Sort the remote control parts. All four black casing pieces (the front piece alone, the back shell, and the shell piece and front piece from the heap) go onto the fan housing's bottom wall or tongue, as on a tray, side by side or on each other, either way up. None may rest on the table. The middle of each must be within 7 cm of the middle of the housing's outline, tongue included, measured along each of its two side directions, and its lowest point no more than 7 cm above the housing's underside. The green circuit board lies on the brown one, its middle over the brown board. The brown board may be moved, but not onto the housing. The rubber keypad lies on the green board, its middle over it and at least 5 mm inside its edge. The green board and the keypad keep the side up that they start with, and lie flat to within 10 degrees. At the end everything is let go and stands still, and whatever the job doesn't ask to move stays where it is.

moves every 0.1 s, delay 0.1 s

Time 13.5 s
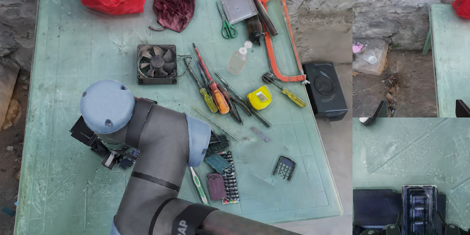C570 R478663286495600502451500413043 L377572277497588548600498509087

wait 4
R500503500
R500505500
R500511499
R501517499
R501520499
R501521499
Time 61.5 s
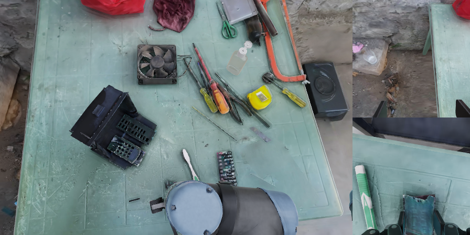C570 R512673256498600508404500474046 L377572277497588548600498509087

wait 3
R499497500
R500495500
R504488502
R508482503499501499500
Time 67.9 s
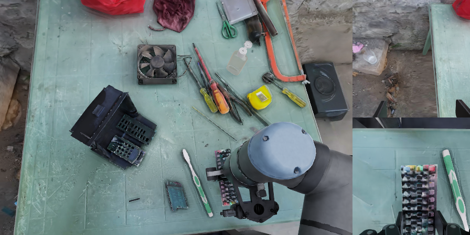C570 R543661268500600500401500489045 L377572277497588548600498509087

hold
R494501497500499500490
R487501495500498500490
R467501488500495500490
R450501481500492500490
R432504475500489500490
R420507470500487500490
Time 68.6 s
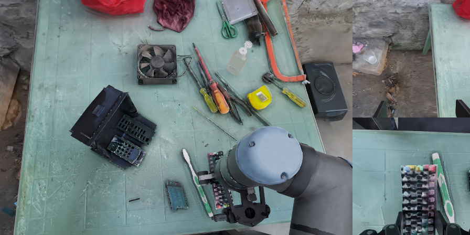C570 R536661266500600500401500485045 L377572277497588548600498509087

R424516471500488500490
R432523473500489500490
R451527480500492500490
R466529486500495500490
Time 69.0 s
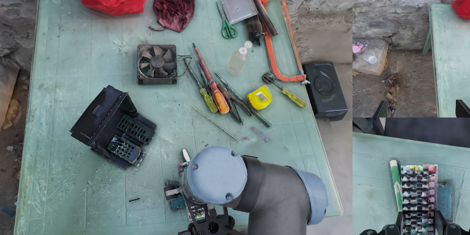C570 R518664259500600500403500476045 L377572277497588548600498509087

R480524492500497500490
R489518496
R495511498
R498507499
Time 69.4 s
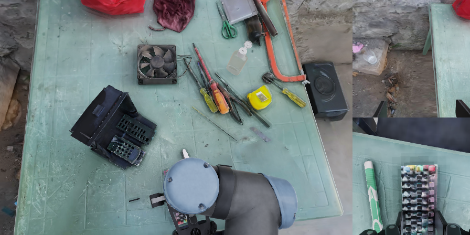C570 R512670257500600500404500473045 L377572277497588548600498509087

R499504499500499500514
R500502500500499500513
R501502500500499500513
R501501500500499500513
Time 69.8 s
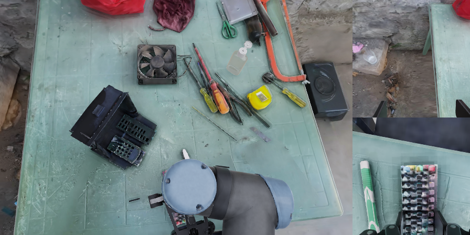C570 R511671257500600500404500472045 L377572277497588548600498509087

R501501500500500500513
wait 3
R500497500
R500495500
R504488502500499500500
R507481503
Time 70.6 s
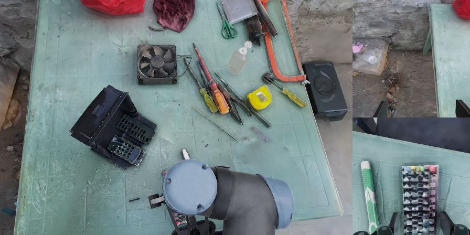C570 R512671257500600500404500472058 L377572277497588548600498509087

R521472510500495500500
R534465516500492500500
R555460525500488500500
R572457532500485500500
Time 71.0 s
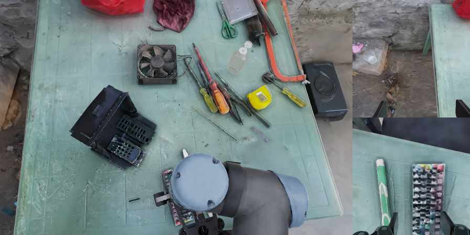C570 R516666259500600500405500469058 L377572277497588548600498509087

R585456538500483500529
R593455541500482500529
R598455543500481500529
R601455543500481500529
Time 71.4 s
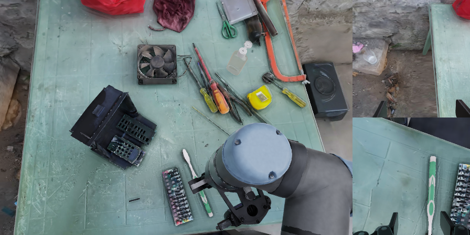C570 R535655267500600500410500456062 L377572277497588548600498509087

R602455544500481500520
R603454544500480500505
R603454544500480500500
R603452544500480500500
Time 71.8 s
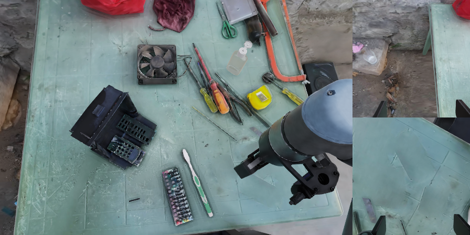C570 R559644278500600500418500442086 L377572277497588548600498509087

R602452544500480500500
R602452543500480500500
R600452542500481500500
R598453541500481500500
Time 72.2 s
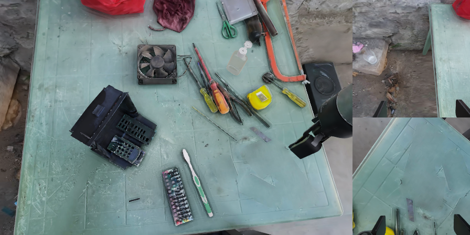C570 R584633288501600499429500430087 L377572277497588548600498509087

R589458537500483500500
R580462534500485500500
R563471526500488500500
R548477520500491500500
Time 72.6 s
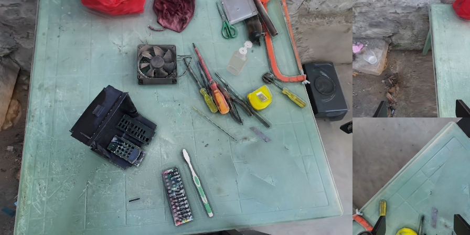C570 R605623297501600499440500420087 L377572277497588548600498509087

R531485513501494500500
R518491508501497500500
R509494504
R505497502
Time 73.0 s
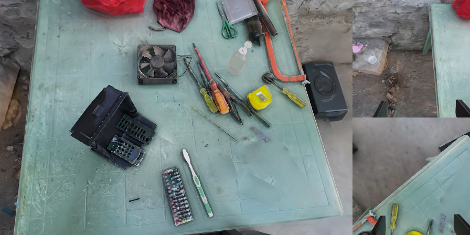C570 R614619301500600500445500417087 L377572277497588548600498509087

R502498501
R501498501
hold
hold
hold
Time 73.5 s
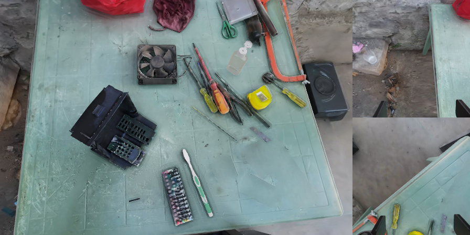C570 R615619301501600500445500417087 L377572277497588548600498509087

hold
hold
hold
hold
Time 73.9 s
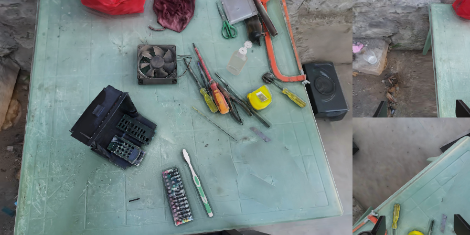C570 R615618301501600500445501417087 L377572277497588548600498509087

hold
hold
hold
hold
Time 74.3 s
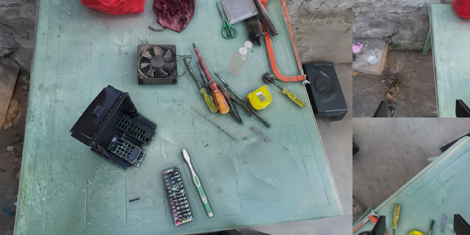C570 R615618301501600500445501417087 L377572277497588548600498509087

hold
hold
hold
hold
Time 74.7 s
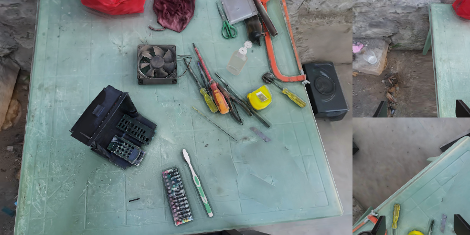C570 R615618301501600500445501417087 L377572277497588548600498509087

done
